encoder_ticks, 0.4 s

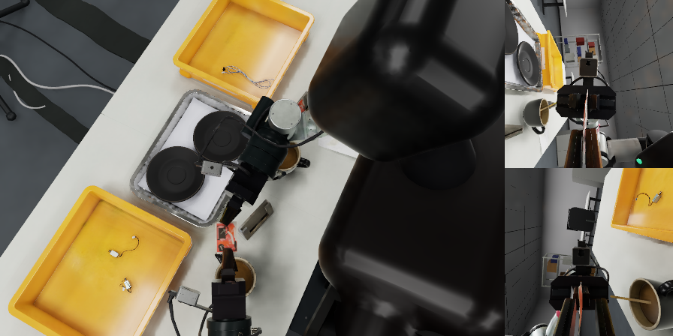R joints -22 -13 23 -98 -92 56 -95, 253 104 201, 6 99 -11, 16 -11 -98, 18. L joints 9 16 15 -98 122 79 114, 217 166 197, 48 -87 8, -11 4 99, 2. Camera 143 203 959, 14 -28 -95, -89 -45 0
1803,1897,2309,932,1003,2680,973,18,2153,2234,2222,930,3439,2951,3350,2

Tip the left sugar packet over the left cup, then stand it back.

1788,1863,2344,931,967,2639,969,18,2131,2332,2249,1076,3511,3082,3387,0
